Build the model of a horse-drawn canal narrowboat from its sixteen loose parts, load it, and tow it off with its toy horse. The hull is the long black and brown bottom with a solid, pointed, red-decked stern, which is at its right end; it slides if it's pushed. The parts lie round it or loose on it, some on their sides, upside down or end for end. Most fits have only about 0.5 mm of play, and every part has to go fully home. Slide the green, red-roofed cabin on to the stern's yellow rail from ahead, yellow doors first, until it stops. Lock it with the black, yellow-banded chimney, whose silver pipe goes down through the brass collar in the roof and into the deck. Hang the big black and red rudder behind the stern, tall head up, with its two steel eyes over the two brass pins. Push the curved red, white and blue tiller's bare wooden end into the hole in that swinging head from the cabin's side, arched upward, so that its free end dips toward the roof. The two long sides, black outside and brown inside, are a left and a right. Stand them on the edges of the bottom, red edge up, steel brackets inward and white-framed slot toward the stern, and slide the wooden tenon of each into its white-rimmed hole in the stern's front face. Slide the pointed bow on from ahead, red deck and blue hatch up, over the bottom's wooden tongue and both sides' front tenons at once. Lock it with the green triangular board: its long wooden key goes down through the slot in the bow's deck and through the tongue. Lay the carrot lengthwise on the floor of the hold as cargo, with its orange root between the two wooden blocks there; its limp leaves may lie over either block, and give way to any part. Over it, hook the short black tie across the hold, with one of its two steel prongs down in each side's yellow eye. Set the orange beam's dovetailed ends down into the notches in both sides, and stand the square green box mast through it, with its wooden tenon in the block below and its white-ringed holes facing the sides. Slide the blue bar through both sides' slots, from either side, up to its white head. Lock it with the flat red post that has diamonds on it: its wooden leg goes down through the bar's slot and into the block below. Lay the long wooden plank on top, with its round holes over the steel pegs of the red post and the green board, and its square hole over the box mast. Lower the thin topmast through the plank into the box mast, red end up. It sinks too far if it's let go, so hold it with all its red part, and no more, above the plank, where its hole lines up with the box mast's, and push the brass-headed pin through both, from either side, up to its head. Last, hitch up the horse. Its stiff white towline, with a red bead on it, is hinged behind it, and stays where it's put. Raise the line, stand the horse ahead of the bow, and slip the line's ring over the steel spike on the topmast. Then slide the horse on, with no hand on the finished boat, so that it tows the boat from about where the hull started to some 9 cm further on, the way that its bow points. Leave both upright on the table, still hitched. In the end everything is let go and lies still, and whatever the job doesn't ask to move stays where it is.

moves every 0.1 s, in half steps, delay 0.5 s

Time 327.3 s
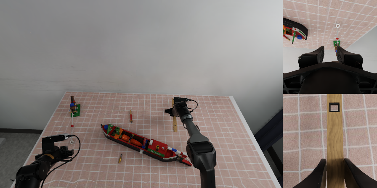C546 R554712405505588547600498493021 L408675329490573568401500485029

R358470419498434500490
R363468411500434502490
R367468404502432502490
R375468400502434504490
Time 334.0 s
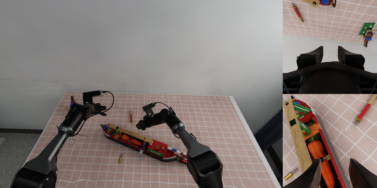C546 R499693373441576529572532562036 L440669384499575566401507491033

R559466527495536526500 L597604517490496504500
R531468513499520514500 L589600510492496504500
R512468503502508508500 L576594502492496504500
R506468500504504504500 L568588497494498504500
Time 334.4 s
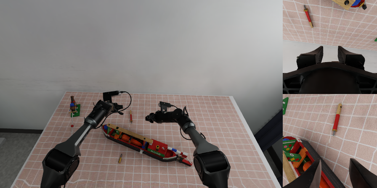C546 R513692383439566543579556525036 L459683395499579562401506491033

R504468500504504504500 L546580500494498504500
R506470500504504504500 L528572507
R506476500 L512546507
R504486500 L504520506
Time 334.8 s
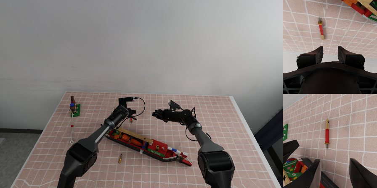C546 R521692388440562551574566507036 L476701398498582558400504491033

R504496500 L502504504
L504496504
L502498504
L502498504
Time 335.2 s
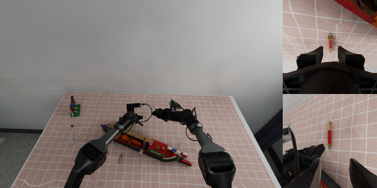C546 R521689388440560552574567507036 L484714398496583555400501491033

hold
hold
L500504498
L498504498
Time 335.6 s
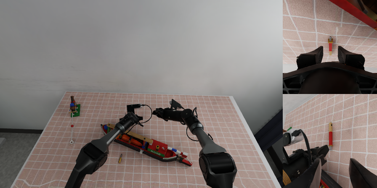C546 R522688388440560553573568507036 L484716398495583555400501491033

hold
hold
L496526508
L495548518500498502500
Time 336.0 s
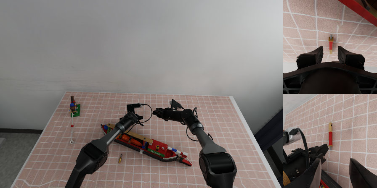C546 R522688388440560553573568507036 L484715399496583556400501490033

L497554520
L495548522
L497528518
L499512516
L501500512
L500496508
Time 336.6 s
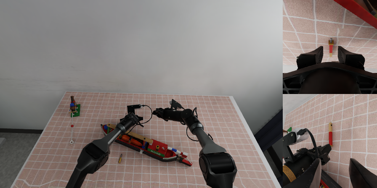C546 R522688388440560553573568507036 L484720400494583555401500490033

L500496506
L498496506
L498496506
L498496506
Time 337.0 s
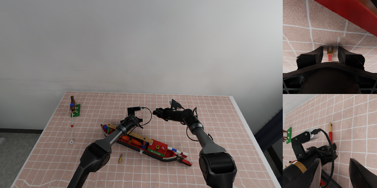C546 R522688388440560553573568507036 L483727401494584555401499489033

L498496504
hold
L502498502500500500466
L500498500500500500466
L500500498500500500481
L500502498498500500487
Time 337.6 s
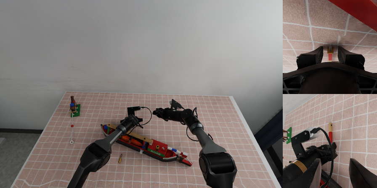C546 R522688388440560553573568507036 L483726402494583555401500489033

L500502498498500500487
L500500498500500500487
L500484496
L500468496
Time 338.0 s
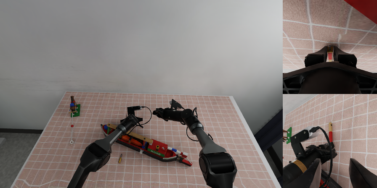C546 R522688388440560553573568507036 L483726403494583556401501489013

L500450496
L500432496
L502440498
L504456500
L502474500
L502484500
L502486500
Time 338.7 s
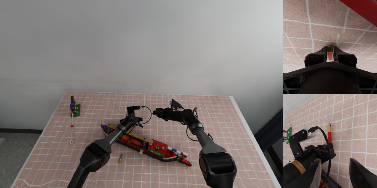C546 R522688388440560553573568507036 L483724402493583555401499489013

L502486500
L502488500
L502488500
L502492500
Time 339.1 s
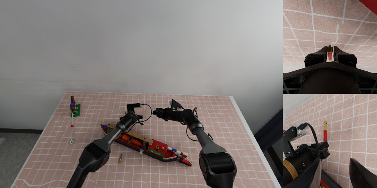C546 R522688388440560553573568507036 L483719402494583555401500489013

L502496500
hold
hold
hold
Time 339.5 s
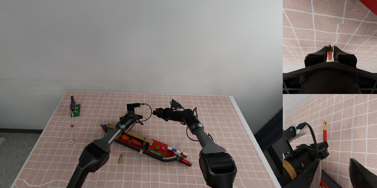C546 R522688388440560553573568507036 L483718402494583555401500489013

L506474490495494482490
L509446482490488464490
L510422465483482447490
L510412453479480437490
L511412437473478431490
L516412427466478428490
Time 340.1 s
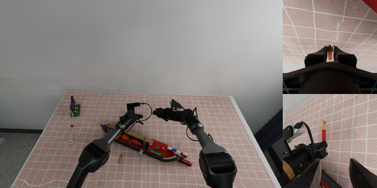C546 R522688388440560553573568507036 L483717402495583556401501489013

R481494487509484490500 L516414419464478428490
R463488474519468479500 L516418411460478428490
R444480457529452471500 L511426403457476430490
R431480445534440464500 L509434399453476430490
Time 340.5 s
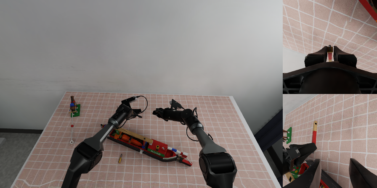C546 R522688388440560553573568507036 L485702397514586549407529477013

R427480436538434462500 L503442398451474432490
R427482432540430460500 L501448398449472432490
R430482429542428462500 L495458402447470437490
R434484427544428462500 L491464406445468437490
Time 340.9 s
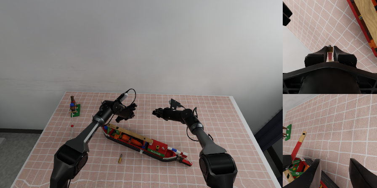C546 R521686387440560553576562517036 L488686384544582537429557458013

R440482427544428464495 L488478418447468443490
R442482425546430464495 L486486427447470447490
R446484423546428466500 L485500441452472454490
R448486422546428468500 L484510451454472460490
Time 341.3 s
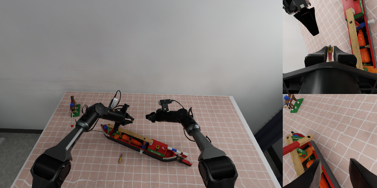C546 R510682378434561544573539555036 L488674367568568526462564433013

R454488424545430470500 L490512468469482474490
R458490424543432470500 L495510484481490487490
R467492432539438474500 L500506494492496494490
R471492437535444478500 L500506498494498496490
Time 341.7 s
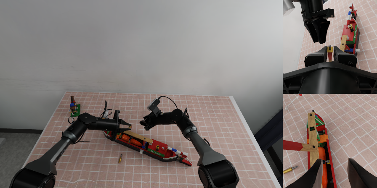C546 R500677367431564534549508587032 L486669353583551524494549413013

R482496459521462485500 L500508498494500498490
R489500477510480492500 L500508498
R495502488504492496500 L500508498
R496500492 L500508498
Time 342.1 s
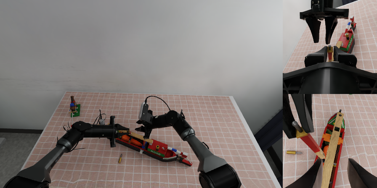C546 R493674356430567524512478597032 L484670348586544525509536407013

R498500494 L500508498
R496504494 L500506500
R498504494 L500504502
R498502496
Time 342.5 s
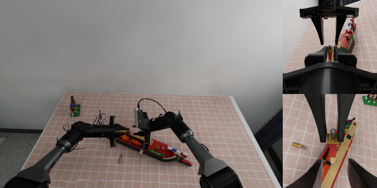C546 R491673350430569519492466594032 L484669348587543525509535407013

hold
hold
hold
hold
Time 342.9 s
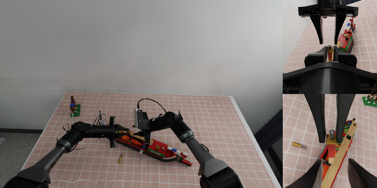C546 R491673350431569519491465593032 L484670348587543525509534407013

hold
R492510496496498498495
R484518497492498498495
R476524499494500498500
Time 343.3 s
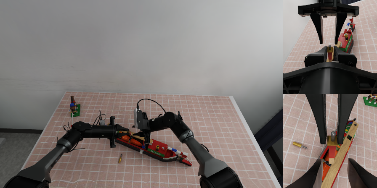C546 R490673350431570519490465593032 L484670348587543524509534406013

R474526505
R478520509498502502500
R483518515
R485516515
R483514513
R483512513
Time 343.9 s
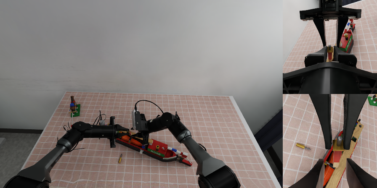C546 R488676348431571516488468594027 L484670348587543524509534406013

R487508511
R487506513
R487506513
R489504513
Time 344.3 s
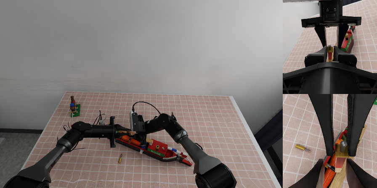C546 R486679349432571515488469594027 L484670348587543524509534406013

R491500510
R493498510
R494496510
R494496510
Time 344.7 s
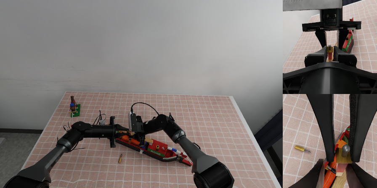C546 R484681349432572515488469594027 L484670348587543524509534406013

R494496510
R494498508
R496498506
R498500502502500500473
R500500500502500500473
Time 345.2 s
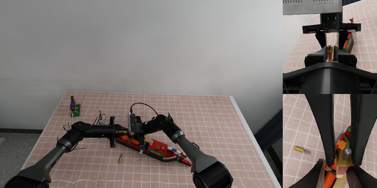C546 R483681349432572515489470595027 L484670348587543524509534406013

R500500500500500500489
R500500498500500500492
R500500498500500500492
R500502498500500500492
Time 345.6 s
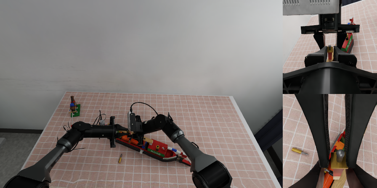C546 R483681350431571516490469595020 L484670348587543524509534406013

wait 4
L502496496502502498514
L504490494502504498513
L483484487502504498510
L461478482
R502496502 L453484476500504504500
R502496502 L454494468500506510500
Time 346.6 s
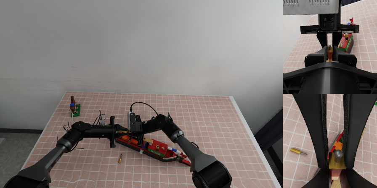C546 R483681351431570517490468594010 L484670348587543524509534406014

R538492508496516498492 L474532457499512524500
R575486516490534496492 L488564451498516534500
R611482519486550495492 L489596444500522548500
R635480521484562493492 L487614439503524558500
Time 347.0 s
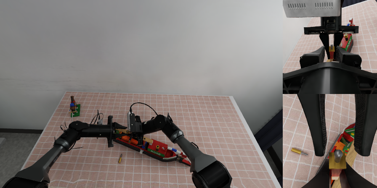C546 R482681350431571516490469594009 L481668348588542524509534406025

R649482513484570495492 L475622439509530566505
R656484504482576497492 L465622442514534571505
R662488494484580501492 L456610452522538571500
R664490486486582501492 L450600460525540569500
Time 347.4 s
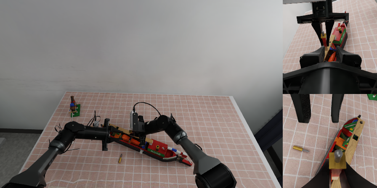C546 R488680350433572520498472596009 L476673342583553518499534406025

R661494476488582503492 L447586473531542565500
R661494468490584504492 L447572481535546560500
R656498458494586508492 L454556492539550556505
R652500450496586510492 L458544500541552552505
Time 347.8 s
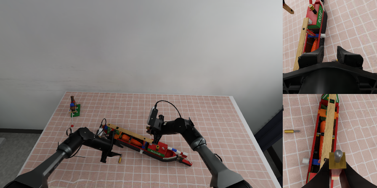C546 R512676351446576537535480592009 L473692331561579506469531410030

R645504441500586510492 L470532509542556546500
R641506435502586510492 L479522513544558542500
R631510431507584512492 L493512516544562538500
R623512428509580512492 L503506518544564534500
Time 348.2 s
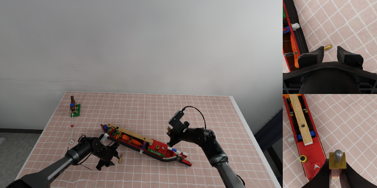C546 R538674346466578552573487567009 L466707326531595507437526427031

R605512433511572511492 L517498515542566530500
R589512438510564509492 L525496513539564526500
R558506463508542504492 L532494506535560520500
R531502484504522500492 L534494502531556517500
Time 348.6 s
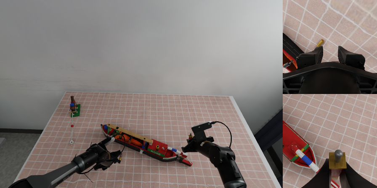C546 R560675335489577563596493525009 L461713326510597521412518457034

R516496499502508498492 L528508505522542509500
R510496502 L522522507514528505500
R510496502 L512520505508516502500
R510496504 L506516500504510502500
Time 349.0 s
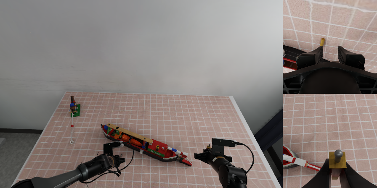C546 R576677324509574566599500486009 L463714328504592539400507494034

R506496504 L502508496
R504498502 L502506496
L502506494
L502506494
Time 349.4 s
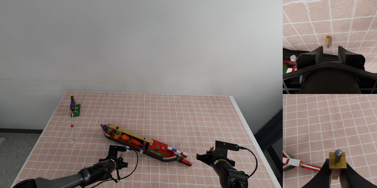C546 R578677322513574566598500480009 L467715330508587549401501515034

L502506496
L500504498
hold
hold
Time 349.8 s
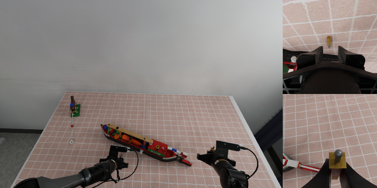C546 R579677322514574566598500480009 L468715330509586550401501517034

hold
hold
L500524508498498500500
L501548516
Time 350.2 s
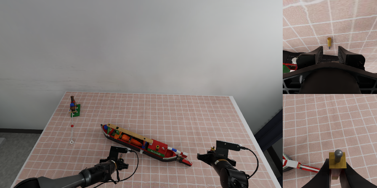C546 R579677323514574566598500480009 L468716330510586549402500519034

L501554518
L499546518
L499530514
L499520512
L498510508
L496502506
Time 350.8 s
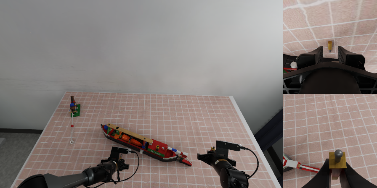C546 R579677323514574566598500480010 L468721330509587549402500519034

L496500504
L496500504
L496500502
L496498502
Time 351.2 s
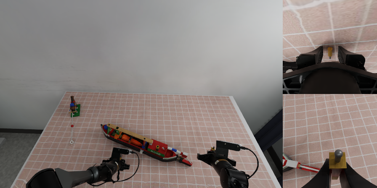C546 R579677323514574566598500480010 L469726332510587549402500519034

L496500502
hold
L498500502500498500465
L500500500500500500465
